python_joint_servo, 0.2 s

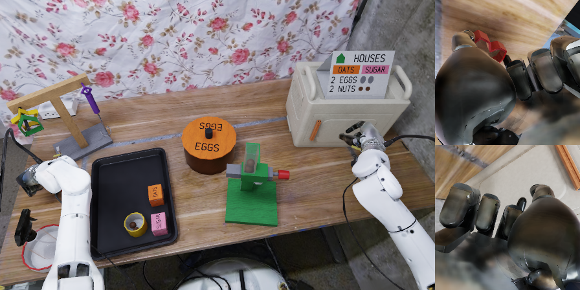R joints -61 -35 -2 -127 -13 -73 -7, 573 -426 159, 70 23 -67, -32 95 -1, 15, tips 3 -159 236, 4 -183 238, 9 -149 145, 31 -153 139, 49 -153 126. L joints 30 29 10 -66 74 44 -45, 598 578 36, 0 0 -100, 31 95 0, 58, tips -38 139 229, -40 213 227, -17 158 128, 3 162 122, 21 171 111. Camera 48 100 885, 60 -10 -80, -16 -99 0
right.servo_j([-1.070, -0.616, -0.029, -2.209, -0.233, -1.273, -0.122])
right.gripper.move(0.015)
right.move_thumb(0.003, -0.159, 0.236)
right.move_index(0.004, -0.183, 0.238)
right.move_middle(0.009, -0.149, 0.145)
right.move_ring(0.031, -0.153, 0.139)
right.move_little(0.049, -0.153, 0.126)
left.servo_j([0.518, 0.507, 0.170, -1.153, 1.293, 0.760, -0.780])
left.gripper.move(0.058)
left.move_thumb(-0.038, 0.139, 0.229)
left.move_index(-0.040, 0.213, 0.227)
left.move_middle(-0.017, 0.158, 0.128)
left.move_ring(0.003, 0.162, 0.122)
left.move_little(0.021, 0.171, 0.111)

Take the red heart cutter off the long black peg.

left.servo_j([0.507, 0.481, 0.165, -1.090, 1.272, 0.745, -0.718])
left.gripper.move(0.015)
left.move_index(-0.040, 0.212, 0.227)
